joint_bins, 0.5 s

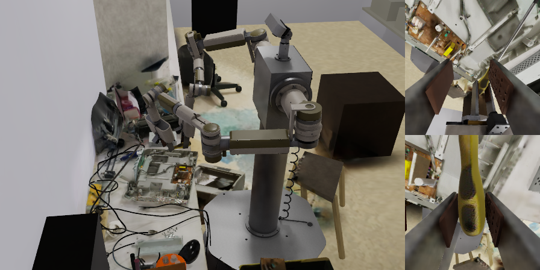R joints -18 69 -106 -115 -84 -107, 412 -114 96, 13 6 -99, 22 -97 -3, 29. L joints 4 99 -49 -104 87 -91, 494 -24 155, -25 -18 -95, 57 -82 1, 43. Camera 502 1559 1296, -9 -82 -56, -99 11 0

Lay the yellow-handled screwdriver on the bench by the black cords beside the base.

134 151 159 143 138 46 0 128 128 128 128 128 128 129
